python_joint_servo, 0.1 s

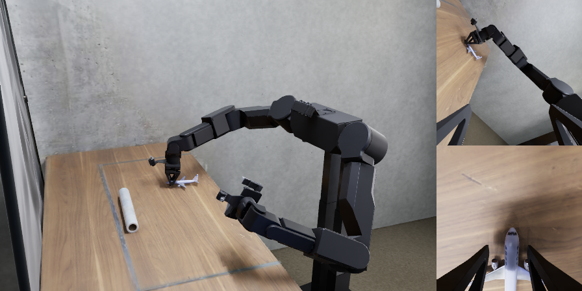R joints -42 68 54 -85 -81 -33 73, 516 -506 28, 8 -3 -100, -35 -94 0, 45. L joints 31 -24 -25 96 122 -4 -76, 501 51 213, -22 -97 6, -44 16 88, 92. Torso joints 60. Base. Camera 1169 1186 852, -44 -83 -34, -89 46 0
right.servo_j([-0.730, 1.195, 0.934, -1.487, -1.422, -0.573, 1.268])
right.gripper.move(0.045)
left.servo_j([0.538, -0.422, -0.428, 1.671, 2.132, -0.076, -1.318])
left.gripper.move(0.092)
torso.move(0.060)
base.move(0.000, 0.000, 0.000)

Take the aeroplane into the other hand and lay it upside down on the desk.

right.servo_j([-0.729, 1.193, 0.934, -1.486, -1.422, -0.570, 1.260])
right.gripper.move(0.000)
left.gripper.move(0.091)
